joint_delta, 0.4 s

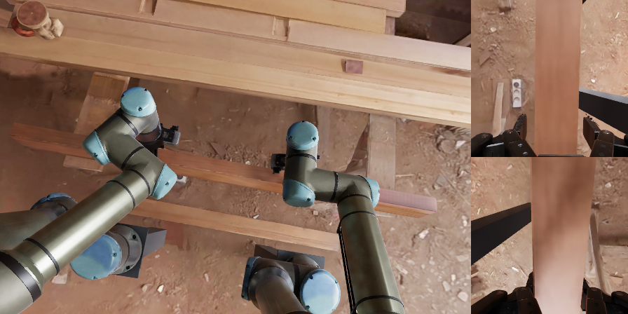R joints 89 -97 133 -114 -107 91, 303 -248 853, -21 -28 -94, 98 -2 -22, 47. L joints 60 -97 135 -118 -99 -118, 310 227 840, -23 -5 -97, -97 2 23, 68. Camera 144 22 1863, 20 -4 -98, 16 -98 8

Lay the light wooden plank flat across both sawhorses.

R500500500500500500459 L511501505496502511501
